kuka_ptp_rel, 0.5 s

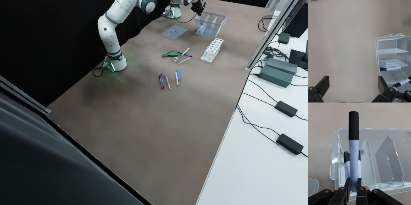R joints 52 52 19 -67 -21 148 -14, 386 279 201, 21 48 -85, 98 -10 18, 15. L joints 5 -1 -9 -90 4 88 1, 550 524 478, -1 7 -100, -7 -99 -7, 88. Camera 854 -1146 862, -34 44 -83, 83 55 -6

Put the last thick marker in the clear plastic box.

R: PTP_REL {A1 -0.13, A2 0.01, A3 0.20, A4 0.09, A5 -0.01, A6 -0.19, A7 -0.04}
R: GRIP(0.5)
